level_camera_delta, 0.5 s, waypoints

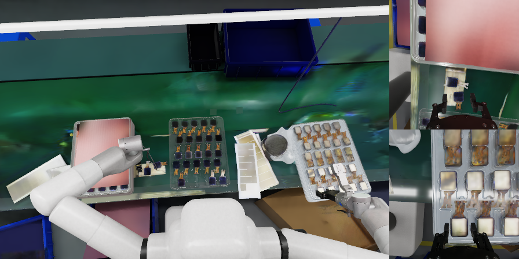R 603 1198 177, -5 94 35, 99 0 13, 43. L -254 1149 300, -9 100 -2, -24 0 97, 46. Camera 1271, 0 93 38, 100 0 0

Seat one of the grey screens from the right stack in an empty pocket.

R501501501500500500499 L500500500500500500501
